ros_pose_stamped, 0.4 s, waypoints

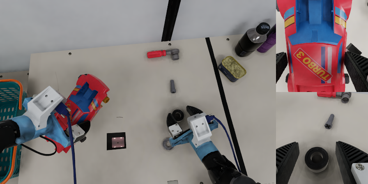R 308 -205 49, 84 23 -49, 26 -96 0, 61. L 320 136 173, 38 -42 -82, -74 -67 1, 94. Camera 169 -44 723, 33 -3 -94, -11 -99 -1
right_pose: {position: {x: 0.3082, y: -0.2054, z: 0.0493}, orientation: {x: -0.856, y: -0.114, z: -0.499, w: 0.068}}
right_gripper: {position: 0.0609}
left_pose: {position: {x: 0.3202, y: 0.1359, z: 0.1732}, orientation: {x: 0.874, y: -0.385, z: 0.269, w: 0.123}}
left_gripper: {position: 0.0940}

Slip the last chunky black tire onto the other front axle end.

right_pose: {position: {x: 0.3062, y: -0.2027, z: 0.0309}, orientation: {x: -0.856, y: -0.113, z: -0.499, w: 0.068}}
right_gripper: {position: 0.0595}
left_pose: {position: {x: 0.3209, y: 0.1362, z: 0.1736}, orientation: {x: 0.874, y: -0.385, z: 0.272, w: 0.122}}
left_gripper: {position: 0.0532}
